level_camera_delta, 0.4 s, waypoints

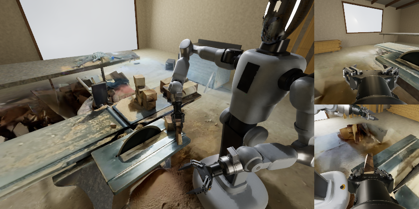R 137 665 735, 3 71 -70, -100 -3 -7, 33. L 100 604 362, -95 24 -18, -18 2 98, 102. Camera 720, 0 53 85, 100 0 0

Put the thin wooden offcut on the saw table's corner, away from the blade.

R500500499500499499525
